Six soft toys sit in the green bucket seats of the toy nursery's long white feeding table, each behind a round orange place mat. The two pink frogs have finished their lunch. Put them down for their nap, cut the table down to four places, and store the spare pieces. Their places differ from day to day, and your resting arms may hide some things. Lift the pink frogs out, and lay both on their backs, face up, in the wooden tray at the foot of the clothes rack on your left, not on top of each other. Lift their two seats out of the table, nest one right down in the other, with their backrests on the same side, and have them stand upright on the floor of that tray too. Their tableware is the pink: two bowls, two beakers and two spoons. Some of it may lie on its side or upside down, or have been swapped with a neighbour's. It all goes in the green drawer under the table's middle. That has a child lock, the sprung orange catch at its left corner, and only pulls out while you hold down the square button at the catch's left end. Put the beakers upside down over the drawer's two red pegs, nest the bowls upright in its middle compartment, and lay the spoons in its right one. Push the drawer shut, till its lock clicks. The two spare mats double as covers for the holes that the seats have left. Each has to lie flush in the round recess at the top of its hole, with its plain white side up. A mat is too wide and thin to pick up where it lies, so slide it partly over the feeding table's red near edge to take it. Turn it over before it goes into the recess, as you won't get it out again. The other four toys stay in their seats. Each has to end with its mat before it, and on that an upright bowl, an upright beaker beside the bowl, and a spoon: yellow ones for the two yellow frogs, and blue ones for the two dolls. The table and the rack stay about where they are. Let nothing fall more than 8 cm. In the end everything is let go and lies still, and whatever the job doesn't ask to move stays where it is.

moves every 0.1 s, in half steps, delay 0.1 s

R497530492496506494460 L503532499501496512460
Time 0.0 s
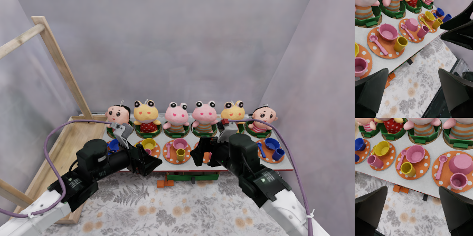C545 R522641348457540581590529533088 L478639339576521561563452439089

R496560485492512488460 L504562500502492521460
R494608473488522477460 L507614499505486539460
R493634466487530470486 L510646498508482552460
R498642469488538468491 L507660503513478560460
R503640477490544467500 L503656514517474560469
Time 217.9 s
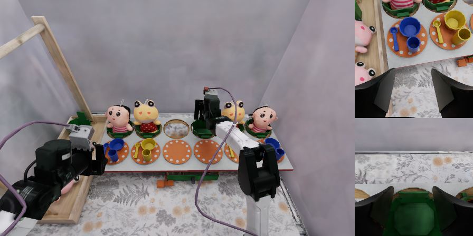C545 R536664424500541591600500501066 L428644339513551585599499485063

hold
R500502500500500500460
R500502500500500500460
R500502500500500500460
R500502500498500499460
R500502500498500499460
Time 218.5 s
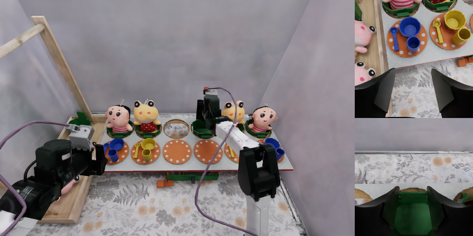C545 R536664424500541591600500501046 L428644339513551585599499485063

R500502500500500500460
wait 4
R501476498
R501450498
R501412498
R501380498
R493380482
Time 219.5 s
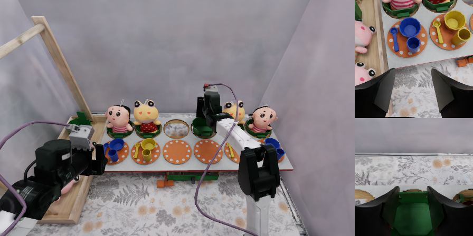C545 R535657425499541591600500501046 L428644340513551585599499485063

R487400464494500499490
R465444421486500498490
R448460385483502499490
R418456348484502502490
R407440324489504506490
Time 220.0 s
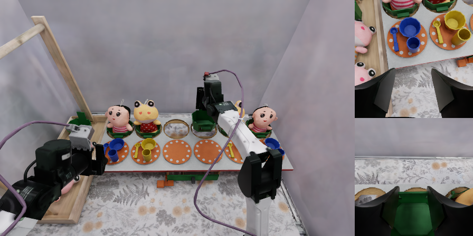C545 R531644418499544590600500502046 L428644340513551585599499485063

R418438324493508506490
R436454332494512504490
R459480355493516501490
R471502376491516500490
R482512392492516499490
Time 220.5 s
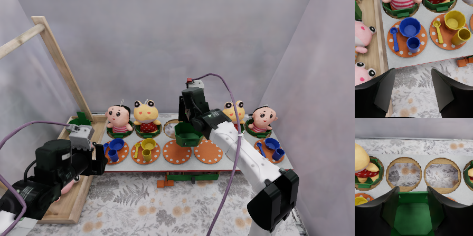C545 R510635389494547588600503505046 L428644340513551585599499485063

R487512400495516498490
R482512387496516498490
R472512370498514499490
R473520363501514498490
R479528369503514497490
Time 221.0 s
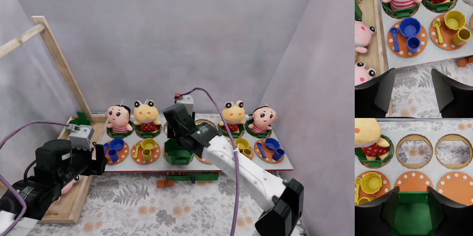C545 R500639369495552586600502504046 L428644340513551585599499485063

R496532395503516497490
R508532416506516496490
R511538426508516497490
R508544423511514496490
R495570417515512496490
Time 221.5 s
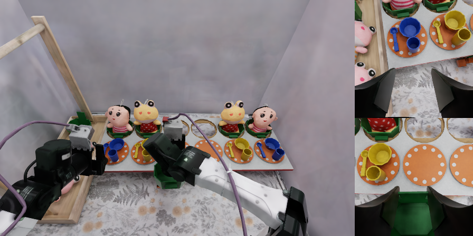C545 R493648350497552585600501503046 L428644340513551585599499485063

R485594419521510498490
R487610440522510501490
R489610460524510504490
R494590489524510506490
R497580501521510507490
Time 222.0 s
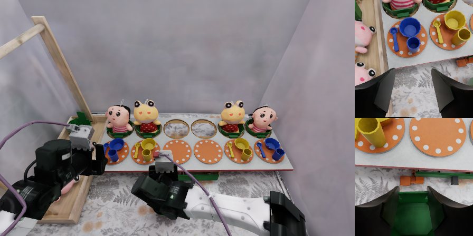C545 R488670335497549587600497505046 L428644340513551585599499485063

R502560505517510505490
R504544506514510504490
R507522503512508503490
R513510501511508500490
R519502497510506498490
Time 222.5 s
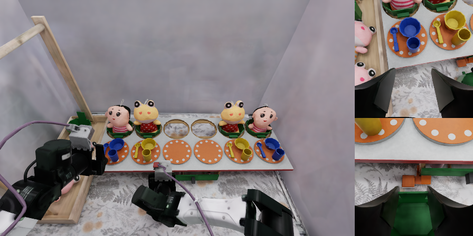C545 R486681336497545589600501503046 L428644340513551585599499485063

R521502498509506495490
R523502497508506492490
R524502495506506492490
R522504494506506492490
R519504495503504493490
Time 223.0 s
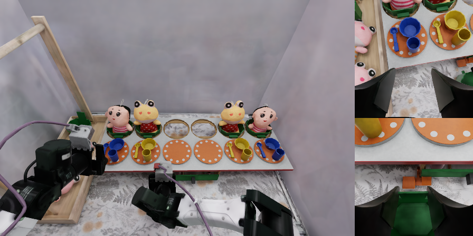C545 R486681336497542591600502502046 L428644340513551585599499485063

R516504498501502494490
R513504499
R510504498
R507504499
R505504498
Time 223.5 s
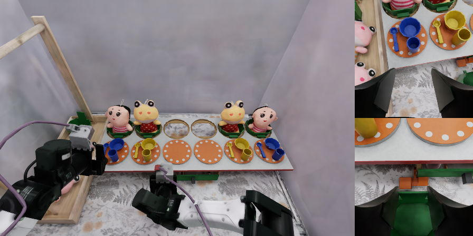C545 R487681336500540592600500500046 L428644340513551585599499485063

R503502499
hold
hold
hold
hold
